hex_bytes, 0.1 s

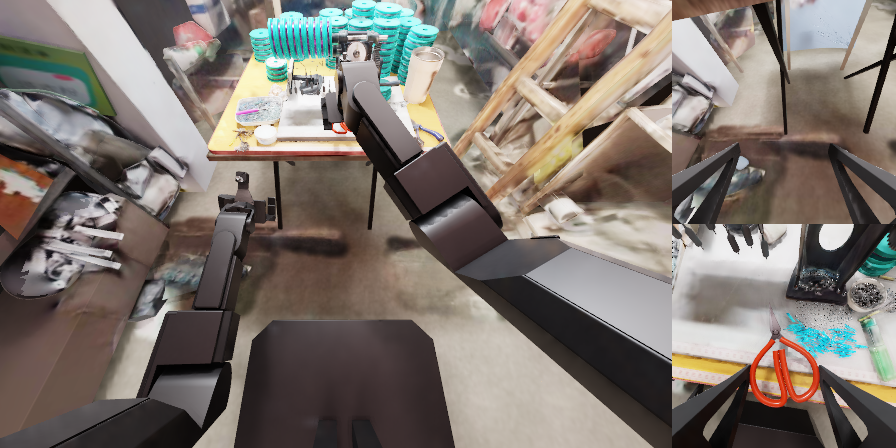R 25 351 504, -8 86 51, 99 0 16, 75. L -247 523 385, -10 56 82, 99 13 2, 99. Base. Camera 401, 0 86 50, 100 0 0

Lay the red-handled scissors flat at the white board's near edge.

80D7767EA80381C7A449380080080080080080001E800800800
